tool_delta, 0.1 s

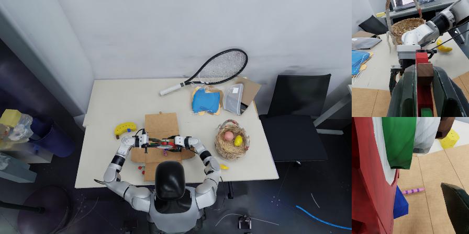R -54 1100 449, -95 32 5, 0 -17 99, 65. L -95 971 405, 99 16 5, 2 18 -98, 14. Camera 1174, -1 86 50, 100 1 0

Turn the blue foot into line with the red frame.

R500497500501500500499 L500500500500500500486
